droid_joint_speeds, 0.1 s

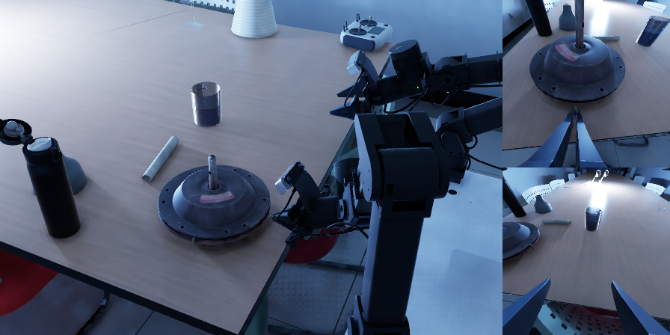R joints 8 33 16 -7 0 0, 270 -265 136, 89 14 -44, 16 -99 0, 86. L joints -63 93 31 18 -50 -36, 264 81 55, 87 -4 -49, -5 -100 0, 5. Camera -35 769 734, 37 -71 -60, -89 -46 0

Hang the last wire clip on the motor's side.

[0.00, 0.00, 0.00, 0.00, 0.00, 0.00, 0.00, -0.01, 0.02, 0.02, 0.00, -0.02, -0.02, 1.00]
